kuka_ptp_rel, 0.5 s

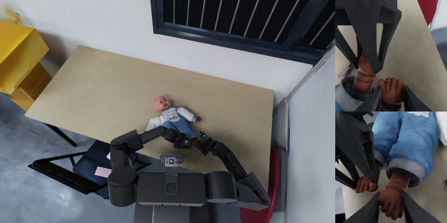R joints 2 41 17 -117 -49 19 51, 322 -162 120, 43 64 -64, 77 -63 -12, 30. L joints 46 -17 -69 92 32 -49 -34, 309 -111 111, -16 -73 -66, -88 41 -24, 27. Camera -131 -4 1321, 50 3 -87, 2 -100 -2

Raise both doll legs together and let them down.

R: PTP_REL {A1 -16.71, A2 -6.92, A3 4.18, A4 -0.48, A5 -8.74, A6 -15.34, A7 18.97}
R: GRIP(26.2)
L: PTP_REL {A1 3.72, A2 -2.20, A3 3.59, A4 -13.42, A5 14.68, A6 -12.37, A7 13.35}
L: GRIP(23.9)
